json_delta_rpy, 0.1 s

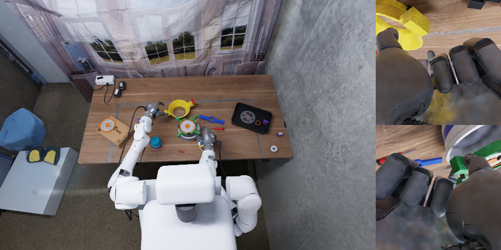R 432 -87 123, 42 43 -80, -73 69 -1, 13, tips -46 -155 228, -46 -176 229, -17 -148 130, 6 -146 128, 25 -145 122. L 625 133 102, 14 -35 -93, 92 38 -1, 62, tips -86 131 220, -88 206 219, -37 148 124, -17 150 123, 3 155 118. Camera -130 -5 1335, 46 -2 -89, -5 -100 -1

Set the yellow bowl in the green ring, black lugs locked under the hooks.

{"right": {"position": {"x": -0.1, "y": -1.0, "z": -3.7}, "grip": 0.00}}
